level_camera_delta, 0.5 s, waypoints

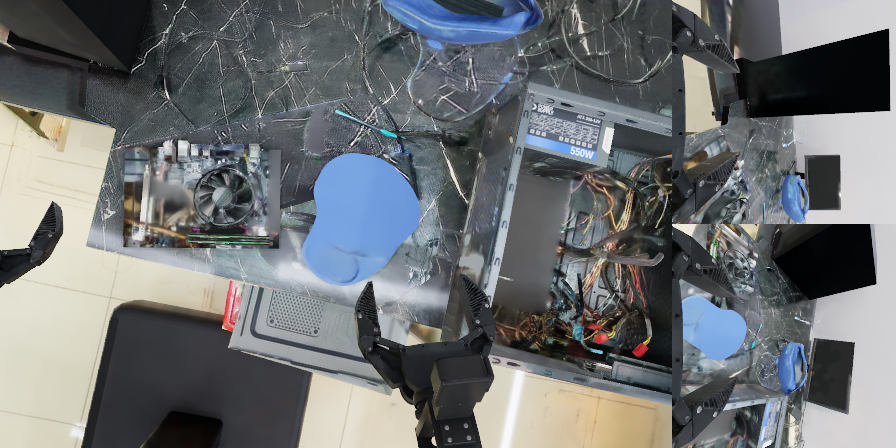R 145 659 -19, -6 56 82, 100 0 7, 108. L -391 794 107, 34 25 91, 93 3 -36, 108. Camera 950, 7 100 6, 100 -7 0

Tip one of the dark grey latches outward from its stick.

R469516507489482490441
